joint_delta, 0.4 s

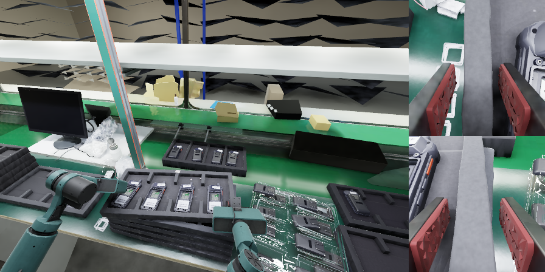R joints 136 -112 39 78 -42 -77 -123, 666 -105 151, 83 -4 -55, -6 -100 -1, 33. L joints -132 -91 112 -107 6 92 -18, 739 360 154, 57 -3 -82, -5 -100 0, 28. Base. Camera 299 0 709, 83 0 -56, 0 -100 0

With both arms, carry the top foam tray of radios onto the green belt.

R501499500500503498500467 L500500500500500500500472
